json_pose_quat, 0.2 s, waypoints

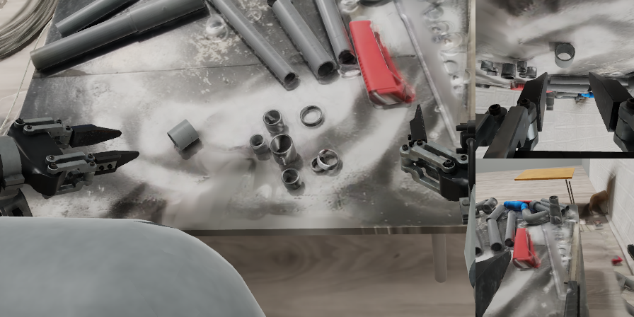R 416 -213 116, 95 14 -29, 14 -99 -3, 101. L 403 159 66, 55 -54 -64, 70 71 0, 38. Camera -3 -199 699, 50 29 -82, 15 -96 -25
{"right": {"position": [0.416, -0.213, 0.116], "rotation": [0.053, -0.801, -0.047, -0.594], "gripper": 0.101}, "left": {"position": [0.403, 0.159, 0.066], "rotation": [0.393, 0.343, 0.837, -0.163], "gripper": 0.038}}

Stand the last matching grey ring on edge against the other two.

{"left": {"position": [0.404, 0.158, 0.069], "rotation": [0.394, 0.345, 0.836, -0.164], "gripper": 0.039}}
